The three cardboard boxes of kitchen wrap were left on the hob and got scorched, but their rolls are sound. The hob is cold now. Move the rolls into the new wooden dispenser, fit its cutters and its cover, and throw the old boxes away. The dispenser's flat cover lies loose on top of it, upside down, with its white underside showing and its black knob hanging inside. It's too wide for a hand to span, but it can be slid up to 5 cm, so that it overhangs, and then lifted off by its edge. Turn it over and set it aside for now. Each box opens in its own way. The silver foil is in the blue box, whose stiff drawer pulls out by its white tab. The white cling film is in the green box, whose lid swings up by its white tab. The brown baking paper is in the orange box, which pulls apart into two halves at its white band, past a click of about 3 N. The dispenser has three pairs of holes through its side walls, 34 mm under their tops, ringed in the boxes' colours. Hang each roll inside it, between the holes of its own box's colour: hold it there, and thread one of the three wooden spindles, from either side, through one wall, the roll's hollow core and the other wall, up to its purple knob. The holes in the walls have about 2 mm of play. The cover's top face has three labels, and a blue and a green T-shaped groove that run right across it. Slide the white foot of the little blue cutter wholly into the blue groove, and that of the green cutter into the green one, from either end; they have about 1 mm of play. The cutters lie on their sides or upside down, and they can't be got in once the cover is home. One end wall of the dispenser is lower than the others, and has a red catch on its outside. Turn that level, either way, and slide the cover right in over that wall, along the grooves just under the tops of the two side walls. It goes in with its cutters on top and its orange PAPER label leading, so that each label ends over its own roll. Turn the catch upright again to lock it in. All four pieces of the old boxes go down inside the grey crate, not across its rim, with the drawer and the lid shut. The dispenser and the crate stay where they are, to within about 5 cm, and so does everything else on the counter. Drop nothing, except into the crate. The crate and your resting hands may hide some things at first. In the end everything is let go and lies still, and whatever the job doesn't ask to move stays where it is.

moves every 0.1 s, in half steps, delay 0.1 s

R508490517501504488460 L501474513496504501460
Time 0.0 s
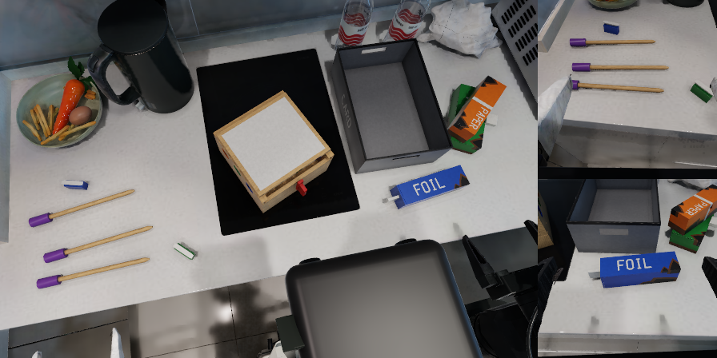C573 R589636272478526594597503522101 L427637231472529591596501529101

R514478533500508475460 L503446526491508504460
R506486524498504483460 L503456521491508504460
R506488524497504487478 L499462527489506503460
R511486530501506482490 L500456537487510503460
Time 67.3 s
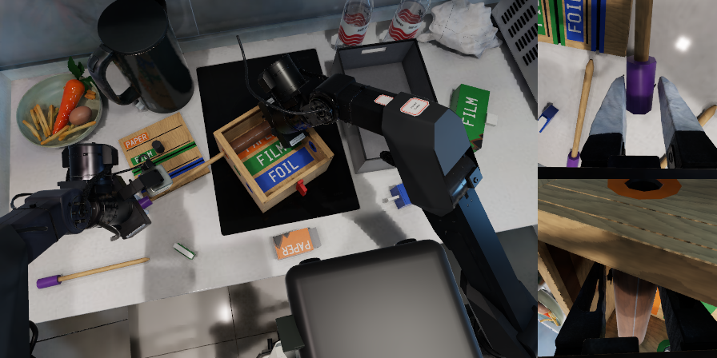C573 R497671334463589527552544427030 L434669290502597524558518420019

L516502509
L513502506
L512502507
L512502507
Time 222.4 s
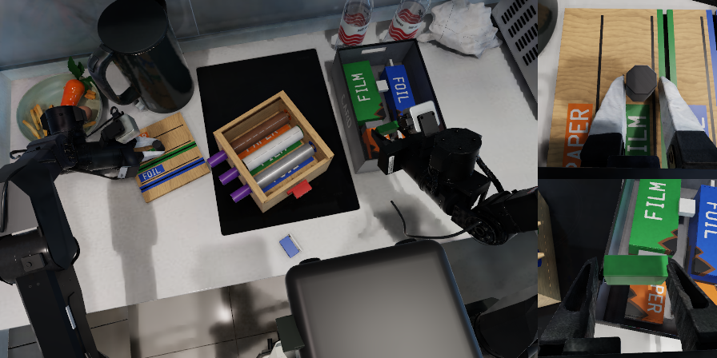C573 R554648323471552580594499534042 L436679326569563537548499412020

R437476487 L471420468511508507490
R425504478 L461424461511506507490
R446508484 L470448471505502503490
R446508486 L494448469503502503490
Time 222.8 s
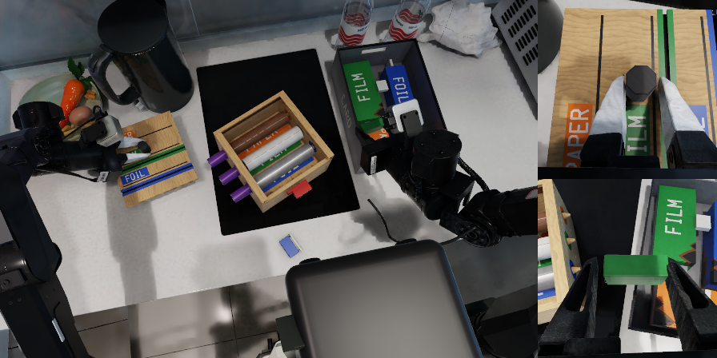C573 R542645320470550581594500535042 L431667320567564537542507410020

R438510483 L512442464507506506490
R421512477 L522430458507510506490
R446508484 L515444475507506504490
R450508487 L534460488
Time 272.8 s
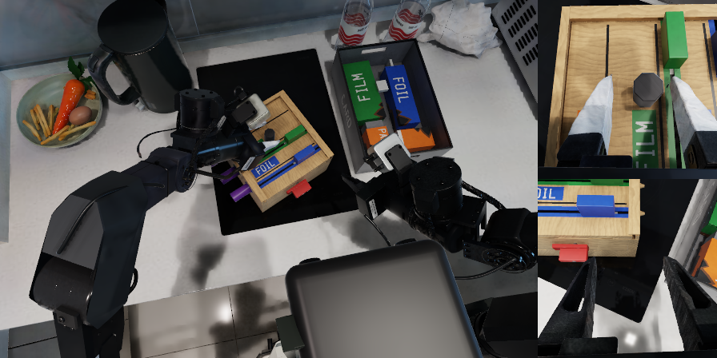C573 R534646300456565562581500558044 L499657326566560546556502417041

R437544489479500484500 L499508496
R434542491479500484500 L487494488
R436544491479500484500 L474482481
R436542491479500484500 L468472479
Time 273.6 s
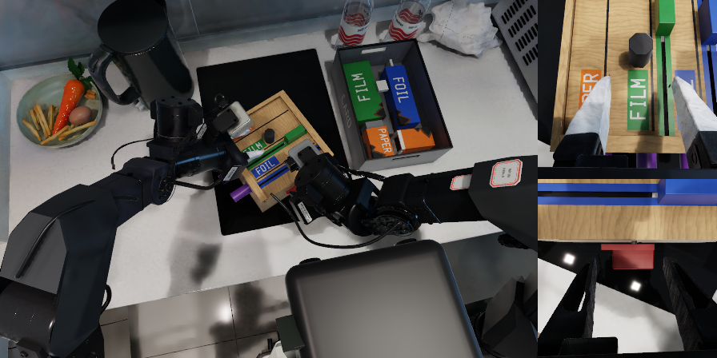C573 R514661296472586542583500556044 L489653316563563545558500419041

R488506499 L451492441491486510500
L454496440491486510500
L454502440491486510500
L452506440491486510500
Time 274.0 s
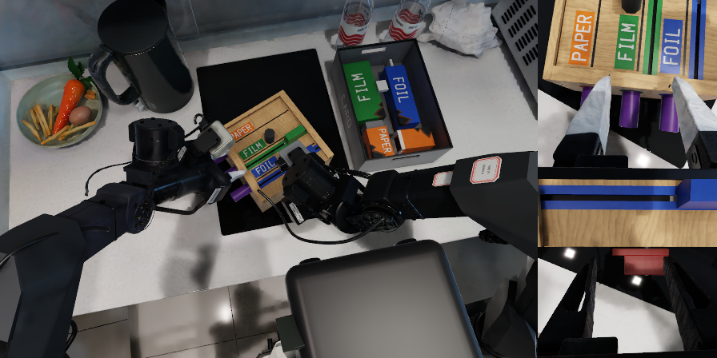C573 R512662296472587541582500557044 L480653305553571546566499425041

L454510440491486510500
L457514445491486510500
L463516451492488508500
L468518458494490507500
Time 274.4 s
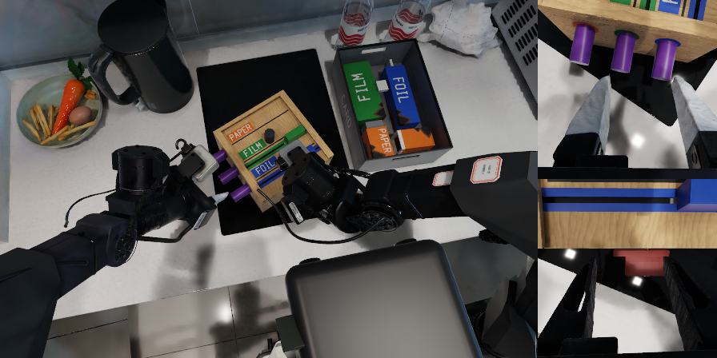C573 R512662296472587541582500557044 L472656295544577546572499431041

L474516466495492505500
L481510476497494503500
L484506481497494503500
L486506482497494503500
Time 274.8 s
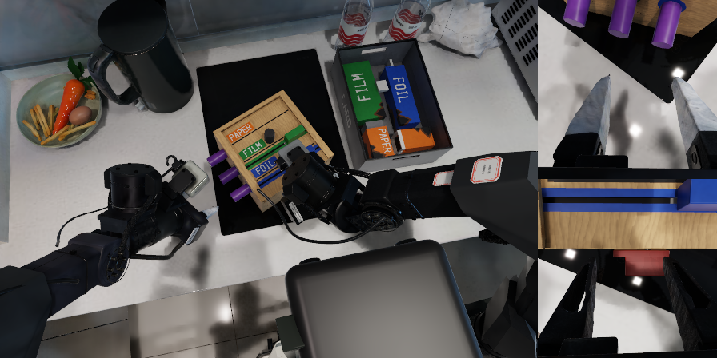C573 R512662296472587541582500557044 L468659290540579546575500434041

L488508484
L490508485497496503500
L489508487
L492506485
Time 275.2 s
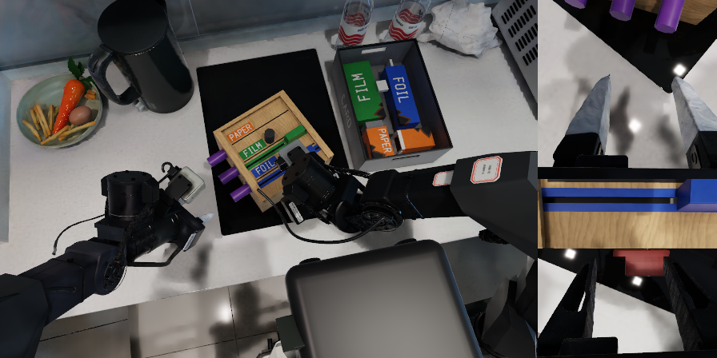C573 R512662296472587541582500557044 L466660288538581545577500436041

L490506485498498501500
L492504490
L495502495
L499502496
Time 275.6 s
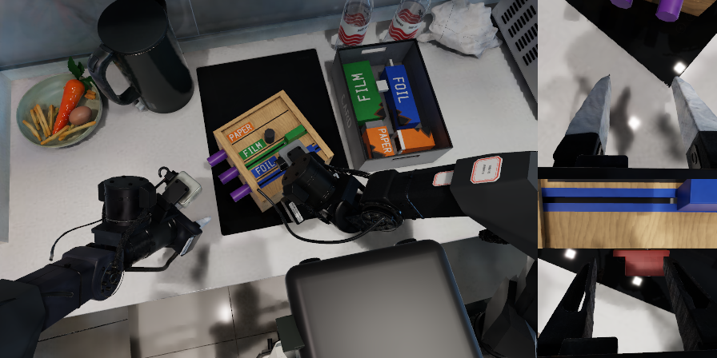C573 R512662296472587541582500557044 L464661286537581545578500437041

hold
hold
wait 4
R502516501
R502534501
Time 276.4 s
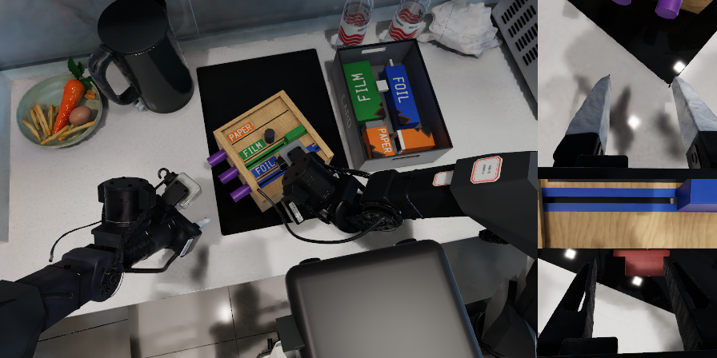C573 R511661296471586541582501557044 L464661286537582545578500437041

R502538499
R505538495
R502530499
R502526499
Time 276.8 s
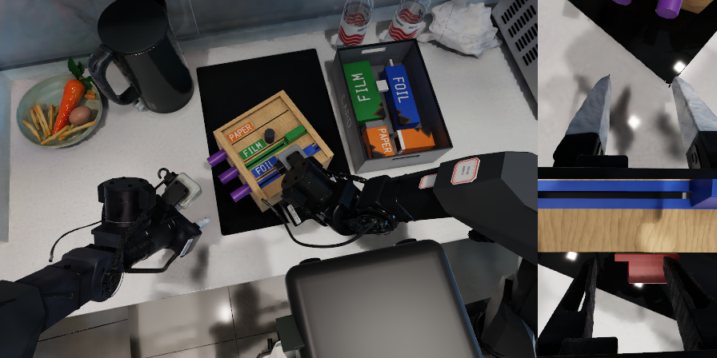C573 R511667296471586541582501557044 L464661286537582545578500437041

R501526496
R502528494
R502526494
R505524495499498496485
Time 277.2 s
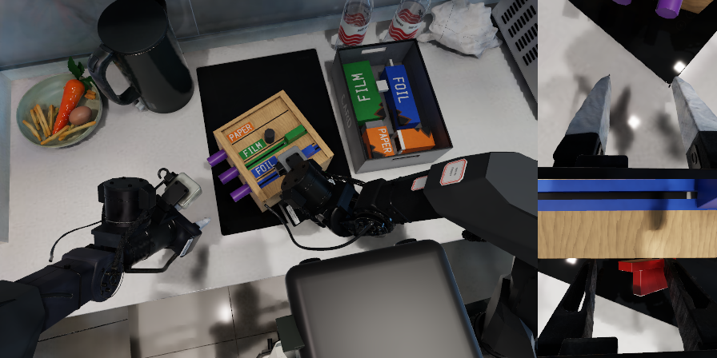C573 R511670297470585543583501556044 L464661286537582545578500437041

R511522497499498498485
R512518501499498498479
R514514502499498498486
R510510501498500499493
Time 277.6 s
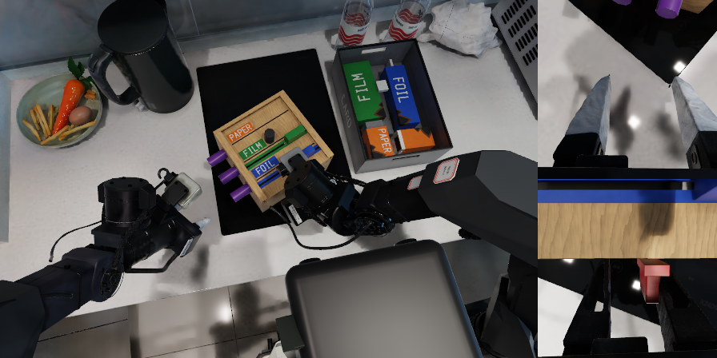C573 R513672298472586543583499556018 L464661286537582545578500437041

R505508497498500499482
R506504500498500499483
R499504496498498501493
R499504496498498501493
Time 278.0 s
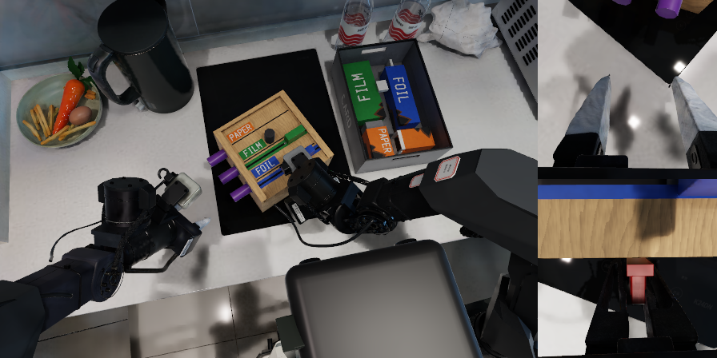C573 R514673298472586543583499556008 L464661286537582545578500437041

R499504496498498499493
R499504496
R499504496
R499504496
R499504496
R499504496
R499502496
R499502498
R499502498
R499502498
R499504496500500500523
R499502498500500500523
R500500500500500500517
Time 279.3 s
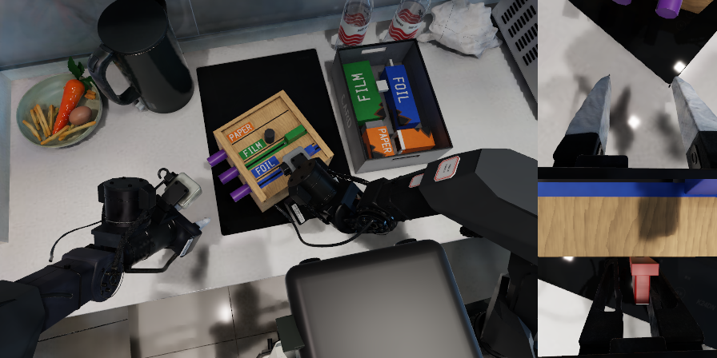C573 R514674297471587541582500557027 L464661286537582545578500437041

R504494507
R504494507
R502494507
R501496504
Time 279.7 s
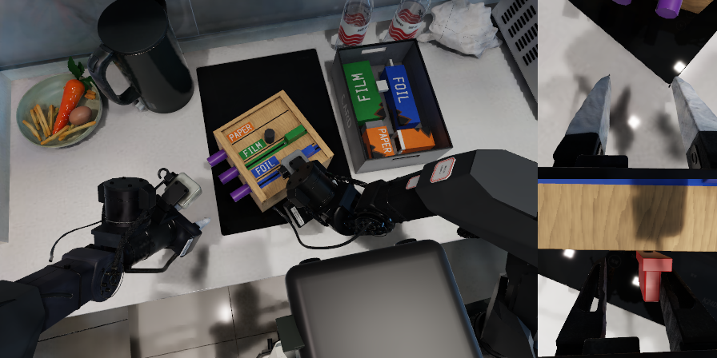C573 R514674297471587541582500557030 L464661286537582545578500437041

R501498504
hold
hold
hold
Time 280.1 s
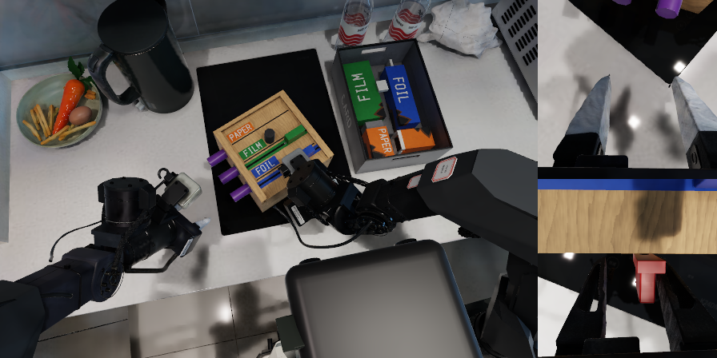C573 R514674297471587541582500557030 L464661286537582545578500437041

R502480501
R502460501
R502438499
R501428496
R505434489
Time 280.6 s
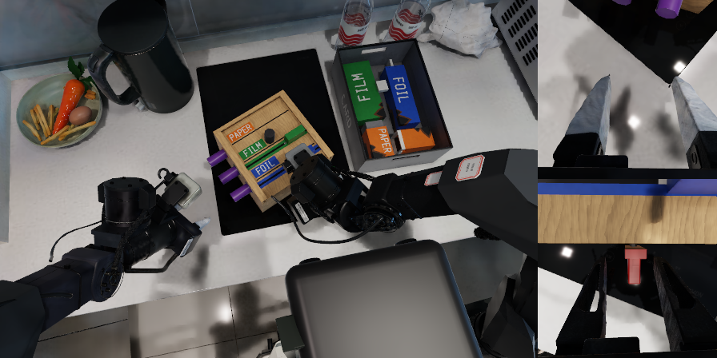C573 R516665297473587541582499557030 L464661286537582545578500437041

R506440487
R503466490
R497484495
hold
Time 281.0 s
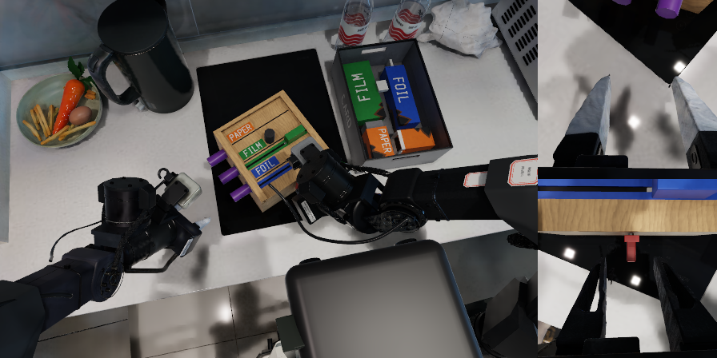C573 R517657296471586542582500557030 L464661286537582545578500437041

hold
hold
hold
hold
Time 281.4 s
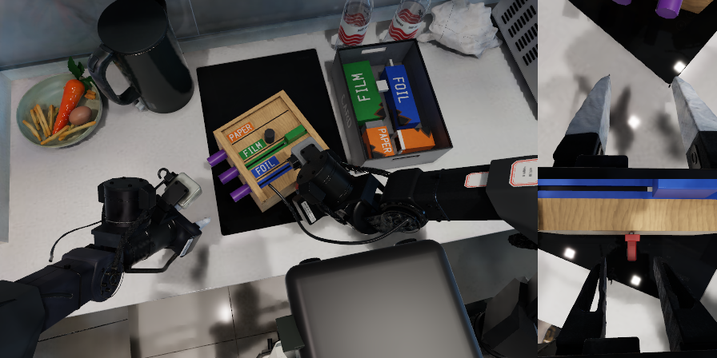C573 R517657295472586541582500557030 L464661286537582545578500437041

hold
hold
hold
hold
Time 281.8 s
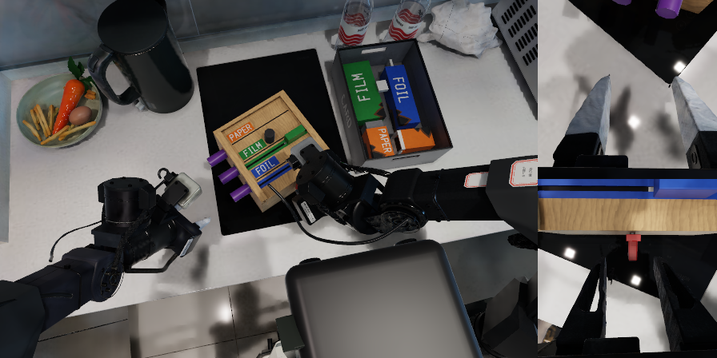C573 R517657295472586541582500557030 L464661286537582545578500437041

hold
hold
hold
hold
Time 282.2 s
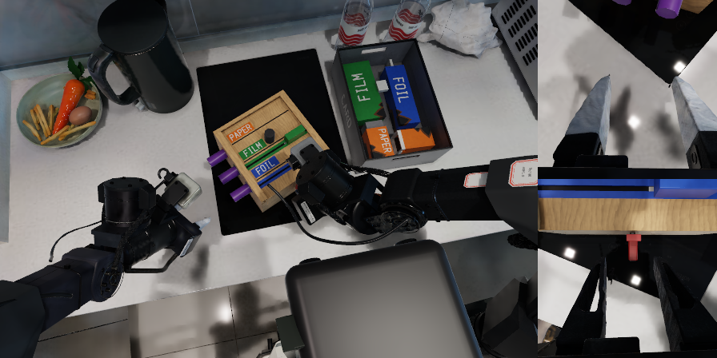C573 R517657295472587541582500557030 L464661286537582545578500437041

done
